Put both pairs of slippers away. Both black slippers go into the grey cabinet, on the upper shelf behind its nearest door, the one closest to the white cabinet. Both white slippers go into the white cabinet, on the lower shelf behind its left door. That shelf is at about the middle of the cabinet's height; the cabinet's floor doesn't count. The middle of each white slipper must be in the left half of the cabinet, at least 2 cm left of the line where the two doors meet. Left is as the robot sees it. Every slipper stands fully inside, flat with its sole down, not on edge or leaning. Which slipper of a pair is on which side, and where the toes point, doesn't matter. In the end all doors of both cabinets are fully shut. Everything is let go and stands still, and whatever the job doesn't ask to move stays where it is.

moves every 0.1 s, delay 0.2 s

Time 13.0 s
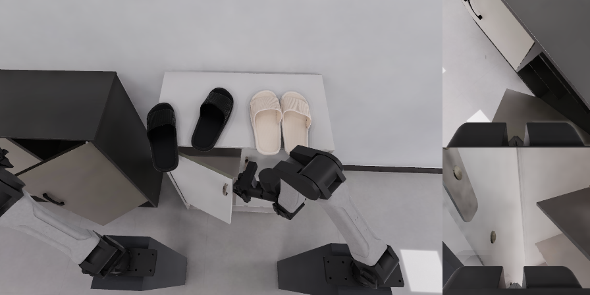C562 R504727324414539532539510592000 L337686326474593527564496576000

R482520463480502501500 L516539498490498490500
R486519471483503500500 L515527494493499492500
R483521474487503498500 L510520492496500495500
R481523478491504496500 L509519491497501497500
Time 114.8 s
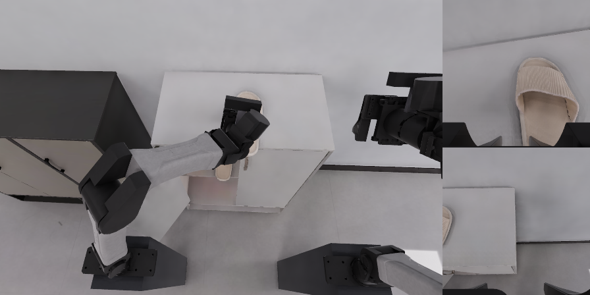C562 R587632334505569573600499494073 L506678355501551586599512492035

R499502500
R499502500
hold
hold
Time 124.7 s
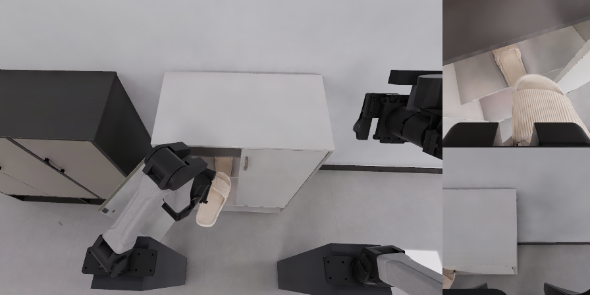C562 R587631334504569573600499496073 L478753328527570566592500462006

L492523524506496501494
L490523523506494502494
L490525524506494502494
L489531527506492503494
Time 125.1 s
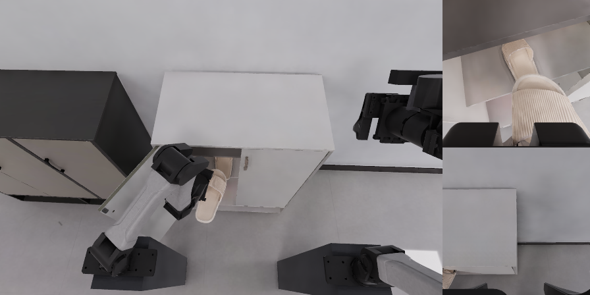C562 R587631334504569573600499496073 L475762333523568570594503467006

L489525521505493503494
L488526521505492503494
L489528522506491503494
L489533527507489503494
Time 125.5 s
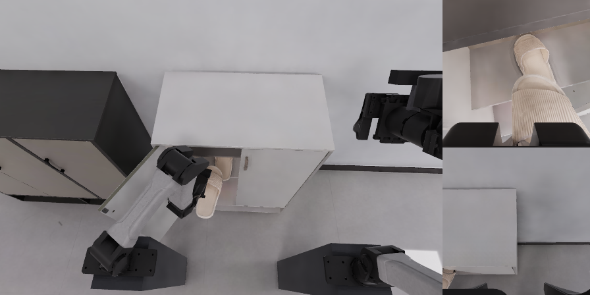C562 R587631334504569573600499496073 L471773340514564575597507475006

L490525521505491503495
L490525521505490502495
L490528522505489501495
L490535525505487501495
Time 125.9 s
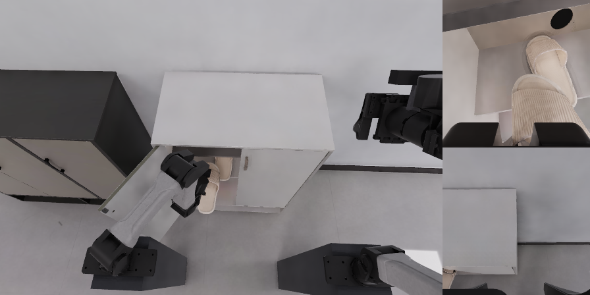C562 R587631334504569573600499496073 L469783348506559581598511485006

L484534527503488501495
L481531528501488500495
L479527530500490499495
L484521524500492499495
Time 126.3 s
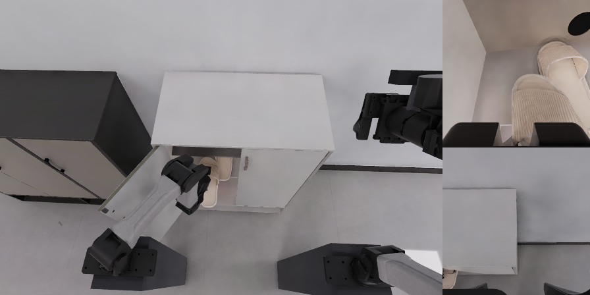C562 R587631334504569573600499496073 L468792357498552585599511496006

L488517520499495499495
L491514516498498499495
L492513516497499498495
L493512515497500498495
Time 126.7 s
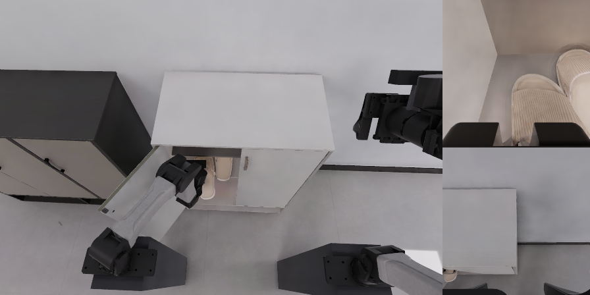C562 R587631334504569573600499496073 L464797367491549587599509505006

L495511513497500498495
L498510509497502499495
L500510506497502499495
L500510505497502499495
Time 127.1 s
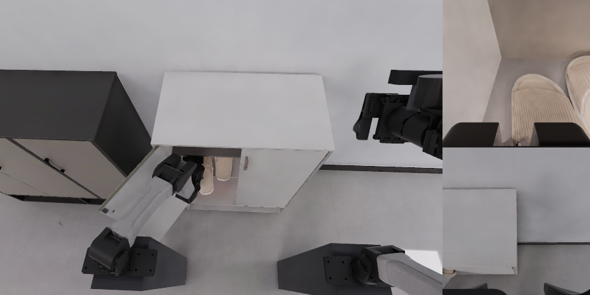C562 R587631334504569573600499496073 L462799372489548587599507509006

L499510506497502499495
L498509507497502499495
L499507506497502499495
L500506504497502500495
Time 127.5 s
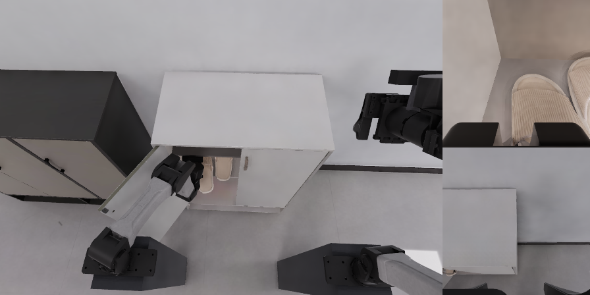C562 R587631334504569573600499496073 L461800374490549587599505509006

L501506501497502500495
L502506500497503500495
L502506500497503500495
L502505500497502500495
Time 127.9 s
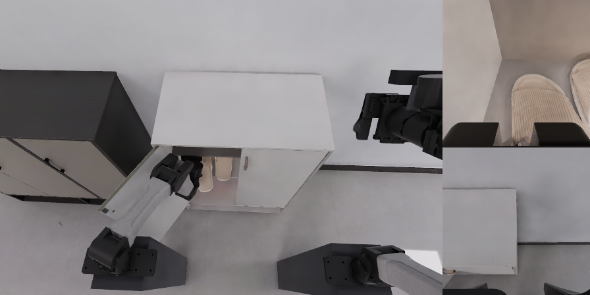C562 R587631334504569573600499496073 L461801376490549587599505509006

L501504500
L500503500
hold
hold
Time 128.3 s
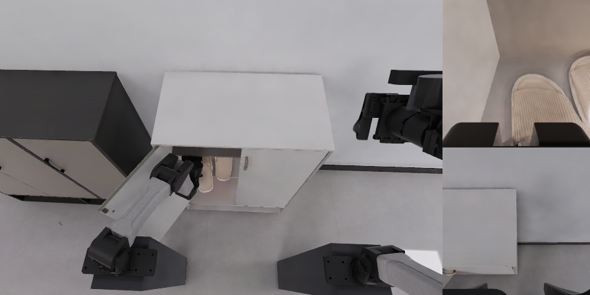C562 R587631334504569573600499496073 L461802375491551586600505508006

hold
hold
hold
L501501501502501498495
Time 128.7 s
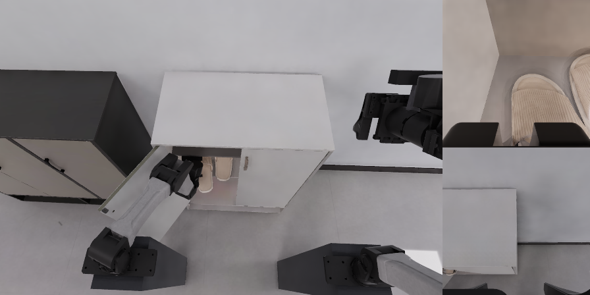C562 R587631334504569573600499496073 L461802375491551585600505507006

L501502501503501497495
L501502501503501497515
L501499502503500497515
L503495504503500498515
L502496504
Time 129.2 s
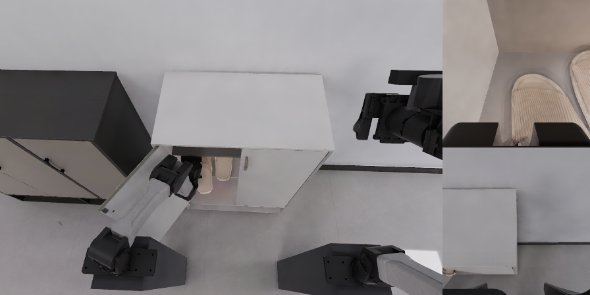C562 R587631334504569573600499496073 L461804374492552585600504506015

L501497502
L501498502
L501498502
L502496498
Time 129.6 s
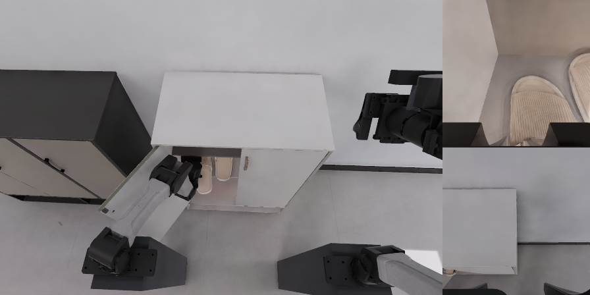C562 R587631334504569573600499496073 L461803375493550586600503506021

L503495495502499499500
L504493489
L505493485
L510490478500498499500
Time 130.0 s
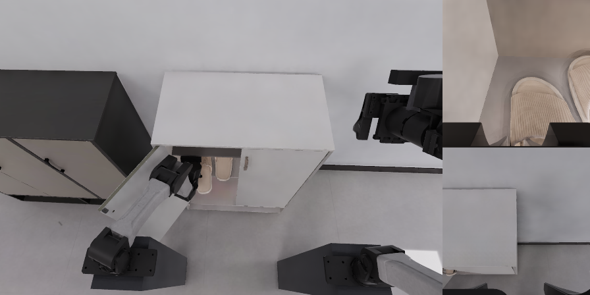C562 R587631334504569573600499496073 L461803375493549587600502507021

L517485477501497499500
L523479476501496497500
L526476477501495496500
L520478489502495495500
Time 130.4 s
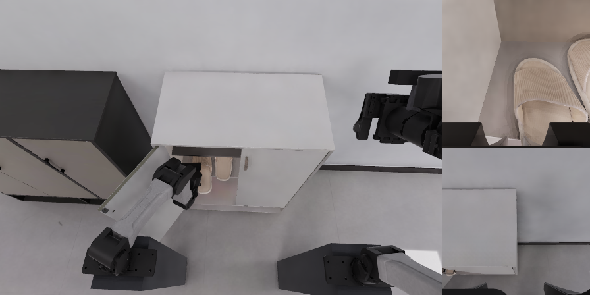C562 R587631334504569573600499496073 L461804363492553585600504507021

L517483486500493496514
L515488479496493496514
L513491471493492498507
L517493465491494498509
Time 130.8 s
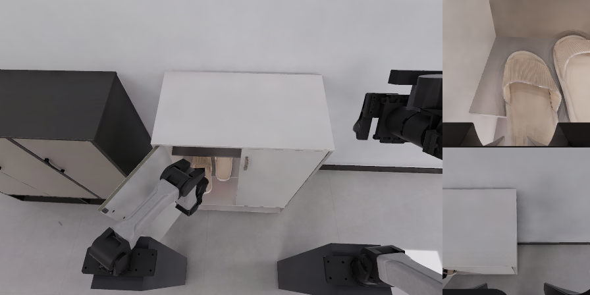C562 R587631334504569573600499496073 L467801356493554584600501508028

L517494463490494499511
L514494467491494499505
L512503470492495501504
L512512473493496501500
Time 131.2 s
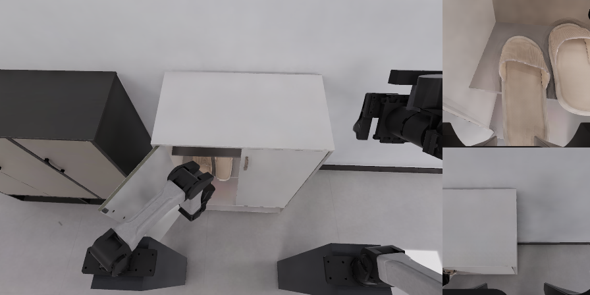C562 R587631334504569573600499496073 L472799343491561579599499512047

L509524479495497502500
L506533483497498503500
L495535491496499504500
L484532495495499507500
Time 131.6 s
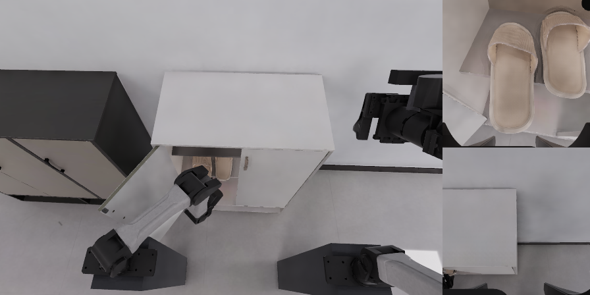C562 R587631334504569573600499496073 L480802339493564577599496513052

L481521502495499507500
L485511511496500506500
L487506513496501505500
L489505513496502504500
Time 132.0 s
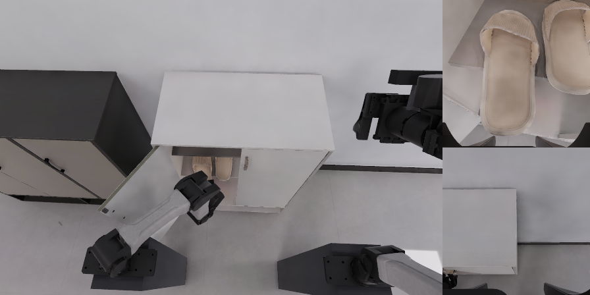C562 R587631334504569573600499496073 L479810340491564577599496514052

L489506512495502504500
L489507511495502505500
L489507510495502505500
L489508510495502505500
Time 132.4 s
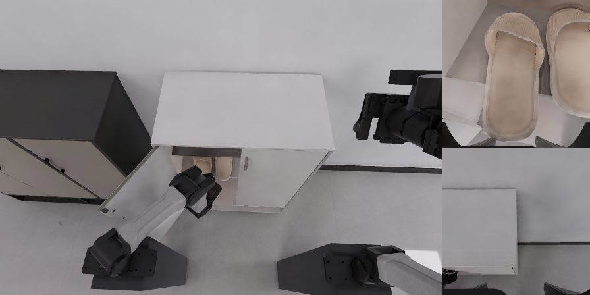C562 R587631334504569573600499496073 L478809348491564577599496515052

L489507511496502504500
L488507512496501504500
L490507504496501504500
L492507497495502504500
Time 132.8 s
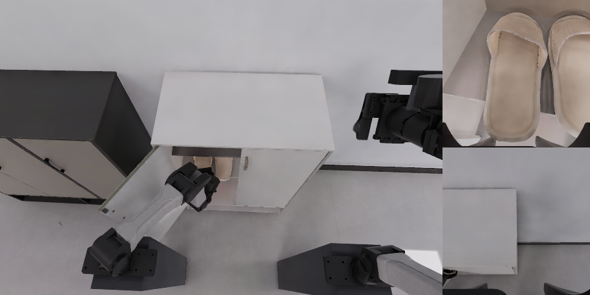C562 R587631334504569573600499496073 L476809355490563577599496516052

L498502482496502503500
L503497472498502502500
L505479465497506502500
L513457470499510501500
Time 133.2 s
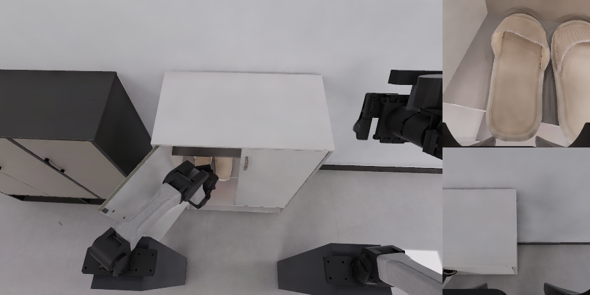C562 R587631334504569573600499496073 L476809357490563577599496516052

L521433485501513498500
L529419501505515495500
L530437512506512494500
L523442504504512496500
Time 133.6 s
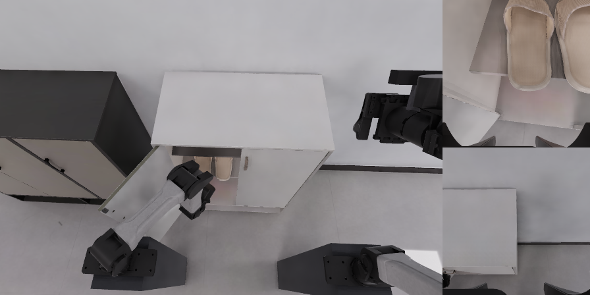C562 R587631334504569573600499496073 L470801338492570571600504507052

L514445489500512499500
L505458482498510502500
L506475490499507501500
L510491501501505500500
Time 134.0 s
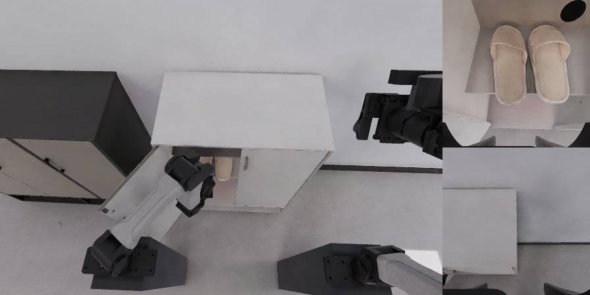C562 R587631334504569573600499496073 L474783339502568573600499498052

L508494502500503500500
L506494501
L506494501
L506494501
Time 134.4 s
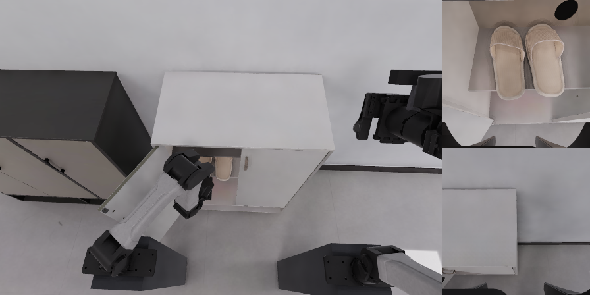C562 R587631334504569573600499496073 L474780337504568573600499495052

L504495501
L501498499
L497502497
L495504495
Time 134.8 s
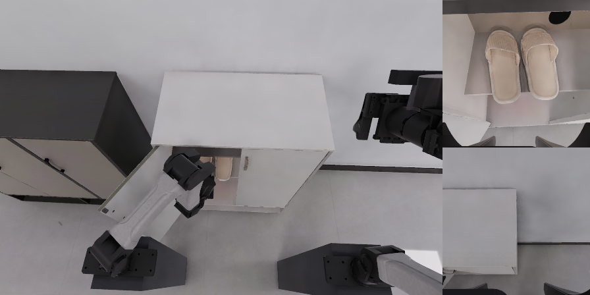C562 R587631334504569573600499496073 L477778338506567574600498493052

L496503496
L497502497
L499501499
hold
